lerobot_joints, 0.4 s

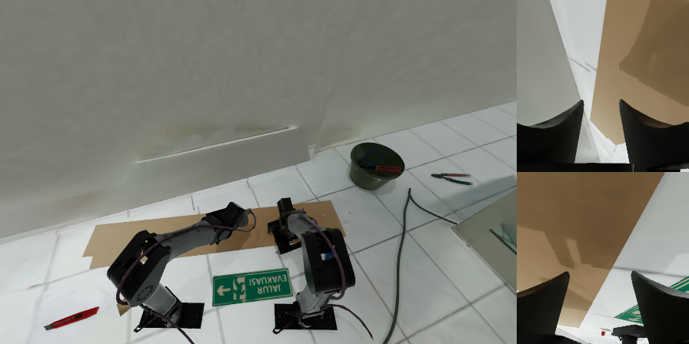R joints 10 95 48 -35 -3 79, 270 -138 19, 13 7 -99, -92 -36 -15, 87. L joints -36 93 51 -20 -36 43, 331 134 87, 65 25 -72, -68 -23 -69, 50. Camera -85 -64 895, 65 0 -76, 1 -100 1
{"right_j1.pos": 10.2, "right_j2.pos": 94.9, "right_j3.pos": 48.2, "right_j4.pos": -35.2, "right_j5.pos": -2.6, "right_j6.pos": 78.9, "right_grip.pos": 100, "left_j1.pos": -36.3, "left_j2.pos": 93.1, "left_j3.pos": 50.6, "left_j4.pos": -20.0, "left_j5.pos": -35.8, "left_j6.pos": 43.1, "left_grip.pos": 58}

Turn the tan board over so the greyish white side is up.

{"right_j1.pos": 11.3, "right_j2.pos": 102.0, "right_j3.pos": 57.4, "right_j4.pos": -35.8, "right_j5.pos": -1.9, "right_j6.pos": 81.8, "right_grip.pos": 100, "left_j1.pos": -36.3, "left_j2.pos": 93.1, "left_j3.pos": 50.6, "left_j4.pos": -20.0, "left_j5.pos": -35.8, "left_j6.pos": 43.1, "left_grip.pos": 57}
